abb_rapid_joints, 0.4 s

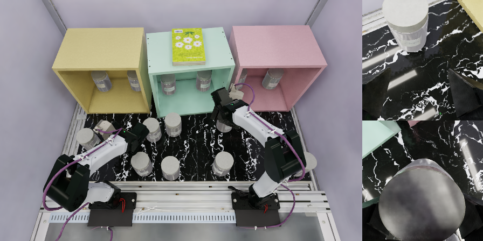R joints 25 95 69 -41 26 43, 351 -201 101, 50 -25 -83, -43 -90 2, 81. L joints -30 77 40 -56 -67 -92, 235 339 109, 44 81 -39, 88 -47 0, 86. Camera -144 4 974, 49 1 -87, 0 -100 -1
T_ROB_R: MoveAbsJ [24.5,95.3,68.7,-40.6,26.1,43.2], vmax, fine, tool0;
T_ROB_R: g_MoveTo 81.1;
T_ROB_L: MoveAbsJ [-29.6,76.9,40.5,-55.8,-66.5,-92.1], vmax, fine, tool0;
T_ROB_L: g_MoveTo 86.4;

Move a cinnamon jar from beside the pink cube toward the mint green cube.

T_ROB_R: MoveAbsJ [24.5,94.9,68.6,-40.8,25.9,43.3], vmax, fine, tool0;
T_ROB_R: g_MoveTo 49.4;
T_ROB_L: MoveAbsJ [-26.1,80.7,41.6,-60.7,-72.7,-101.2], vmax, fine, tool0;
T_ROB_L: g_MoveTo 86.8;
